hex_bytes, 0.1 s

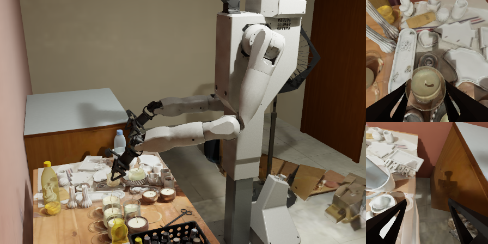R -321 827 2089, -74 65 -14, -31 -15 94, 89. L -341 887 1667, -62 78 -10, -14 2 99, 62. Base. Camera 958, 0 34 94, 100 0 0

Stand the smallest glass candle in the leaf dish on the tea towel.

80080080080080080002983788382C7CF7F3815C4A800800800
